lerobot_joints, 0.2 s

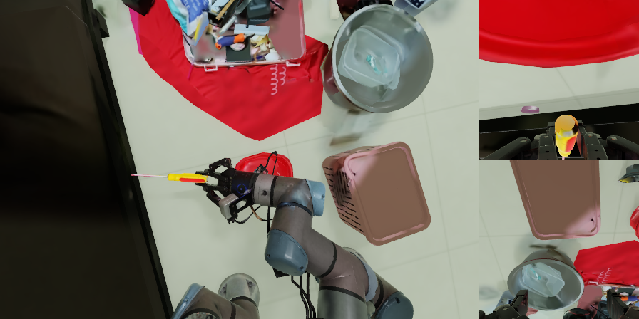R joints 45 -127 110 -95 -71 -42, 371 -283 413, 49 -4 -87, 3 100 -3, 87. L joints 48 -83 125 -93 -39 -136, 459 235 119, 25 84 -48, -96 29 0, 26. Camera 521 153 654, -6 -7 -100, -20 -98 8
{"right_j1.pos": 45.3, "right_j2.pos": -127.2, "right_j3.pos": 110.3, "right_j4.pos": -95.4, "right_j5.pos": -70.9, "right_j6.pos": -41.6, "right_grip.pos": 99, "left_j1.pos": 48.4, "left_j2.pos": -83.1, "left_j3.pos": 125.5, "left_j4.pos": -92.7, "left_j5.pos": -39.4, "left_j6.pos": -136.2, "left_grip.pos": 30}

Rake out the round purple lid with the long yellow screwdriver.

{"right_j1.pos": 45.3, "right_j2.pos": -127.2, "right_j3.pos": 110.3, "right_j4.pos": -95.4, "right_j5.pos": -70.9, "right_j6.pos": -41.6, "right_grip.pos": 100, "left_j1.pos": 54.6, "left_j2.pos": -87.9, "left_j3.pos": 133.1, "left_j4.pos": -119.5, "left_j5.pos": -46.5, "left_j6.pos": -110.9, "left_grip.pos": 0}
